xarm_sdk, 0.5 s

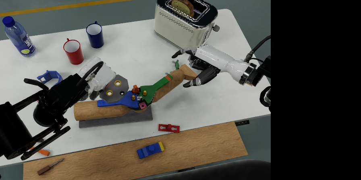R 415 -155 318, -10 95 -30, 94 19 29, 78, tips -59 109 179, -58 202 190, -64 126 142, -82 132 131, -102 138 120. L 448 71 236, 3 -3 -100, 71 -70 4, 13, tips 20 128 183, 22 180 192, 28 136 142, 50 141 136, 71 145 129. Camera 98 30 867, 46 -8 -89, -17 -99 0
right.set_servo_cartesian([415.2, -154.5, 318.3, 135.9, -65.1, 142.9])
right.set_gripper_position(723)
right.move_thumb(-59.3, 109.2, 179.0)
right.move_index(-57.8, 201.7, 189.6)
right.move_middle(-63.5, 126.5, 142.2)
right.move_ring(-82.5, 131.8, 130.6)
right.move_little(-101.6, 137.5, 119.9)
left.set_servo_cartesian([448.5, 71.4, 235.6, 177.6, -0.2, 45.3])
left.set_gripper_position(123)
left.move_thumb(19.8, 128.3, 182.7)
left.move_index(21.6, 179.5, 192.5)
left.move_middle(28.3, 135.8, 142.4)
left.move_ring(49.6, 140.7, 135.6)
left.move_little(70.7, 144.9, 128.9)

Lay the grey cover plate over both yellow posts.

right.set_servo_cartesian([415.9, -113.0, 304.6, 159.8, -58.0, 130.7])
right.set_gripper_position(838)
right.move_thumb(-59.3, 105.7, 179.3)
right.move_index(-55.4, 206.5, 187.3)
left.set_servo_cartesian([393.0, 25.8, 260.2, 177.4, -0.8, 36.1])
left.set_gripper_position(0)
left.move_middle(28.2, 135.8, 142.3)
left.move_ring(49.6, 140.7, 135.5)
